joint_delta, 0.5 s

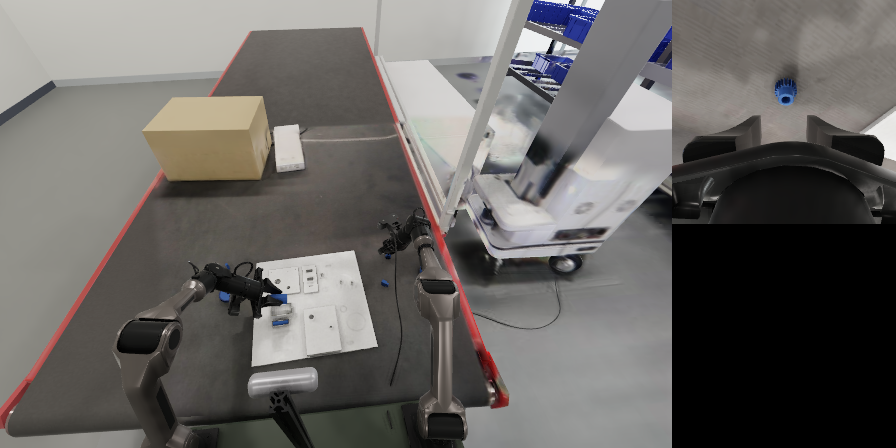R joints -7 143 -125 17 61 -43, 571 -309 57, 31 20 -93, -51 86 1, 39. L joints -8 114 -73 -55 59 -70, 371 95 99, 6 -70 -71, -100 -7 -2, 32. Camera -122 -68 925, 69 -4 -72, -8 -100 -2

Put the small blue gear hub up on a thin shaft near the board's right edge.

R502513538510453484501 L502523519478480542468
